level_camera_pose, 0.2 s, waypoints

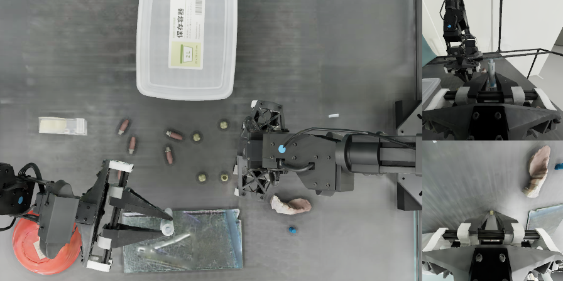R 134 843 -7, -1 100 0, -20 -1 -98, 11. L -10 723 -113, 98 1 -21, -21 1 -98, 15. Camera 859, 8 100 1, 100 -8 0
R533711248499600500480499402011 L497681222598501479479501402015

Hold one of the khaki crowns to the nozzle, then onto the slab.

R528693243499600500481499402000 L497681222598502479479502402000
